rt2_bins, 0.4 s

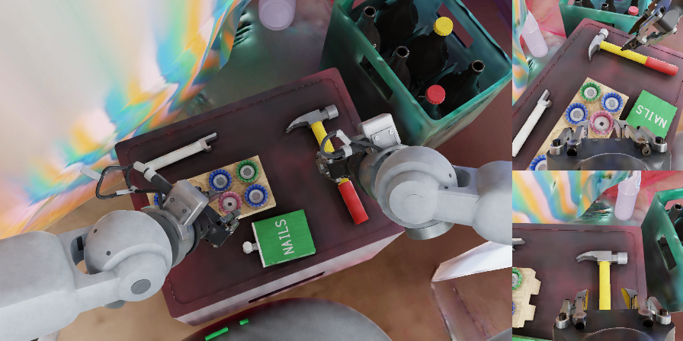R 388 -256 398, 49 4 -87, 7 -100 -1, 50. L 356 -63 425, 25 -46 -85, -88 -48 0, 36. Camera 136 -25 1389, 25 -10 -96, -36 -93 0

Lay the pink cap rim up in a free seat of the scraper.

0 134 128 119 126 128 127 161 128 128 123 129 130 128 255
